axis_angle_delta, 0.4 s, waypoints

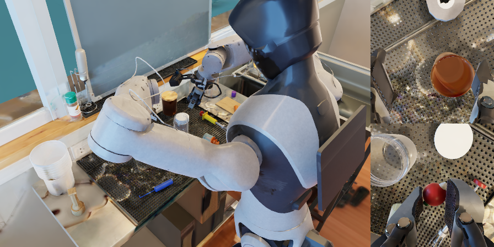R 428 -82 132, 31 17 -93, 48 -88 0, 23. L 465 160 167, 47 -26 -84, -48 -88 0, 84. Camera -282 681 903, 54 -55 -64, -71 -70 0

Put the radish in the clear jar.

right position: 0.0 6.8 0.0; rotation: 0.22 -0.26 0.94 1.8; gripper: 0.0
left position: -3.4 9.5 0.9; rotation: 0.43 0.81 0.40 6.7; gripper: 8.5
